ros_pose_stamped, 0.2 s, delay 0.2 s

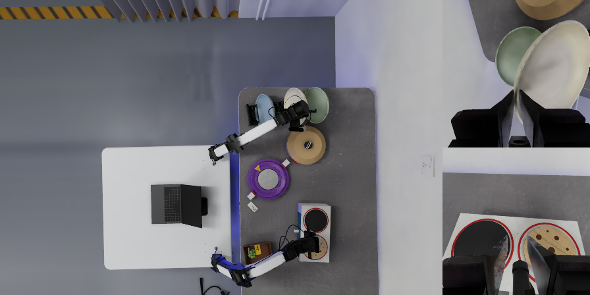R 519 -142 183, 74 3 -67, 4 -100 0, 26. L 455 512 265, 60 21 -77, -80 9 -59, 7. Camera 63 333 2005, -1 0 -100, 100 -2 -1
right_pose: {position: {x: 0.5192, y: -0.1424, z: 0.1826}, orientation: {x: -0.914, y: -0.016, z: -0.405, w: 0.008}}
right_gripper: {position: 0.0259}
left_pose: {position: {x: 0.4547, y: 0.5118, z: 0.2648}, orientation: {x: -0.661, y: 0.671, z: -0.142, w: 0.304}}
left_gripper: {position: 0.0067}

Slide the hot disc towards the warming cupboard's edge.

right_pose: {position: {x: 0.5545, y: -0.1052, z: 0.1709}, orientation: {x: -0.916, y: -0.022, z: -0.401, w: 0.007}}
right_gripper: {position: 0.0251}
left_pose: {position: {x: 0.4547, y: 0.5116, z: 0.2649}, orientation: {x: -0.661, y: 0.671, z: -0.142, w: 0.304}}
left_gripper: {position: 0.0000}
